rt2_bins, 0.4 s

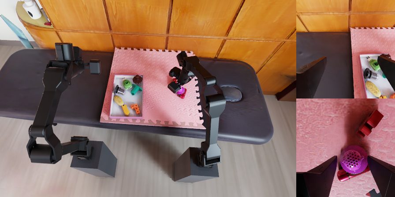R 424 -182 62, 6 6 -100, 72 -69 1, 49. L 352 308 314, 78 0 -62, 1 -100 1, 85. Camera -162 -7 926, 49 1 -87, 6 -100 2

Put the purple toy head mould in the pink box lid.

0 128 128 121 128 128 128 103 128 128 128 128 128 128 2
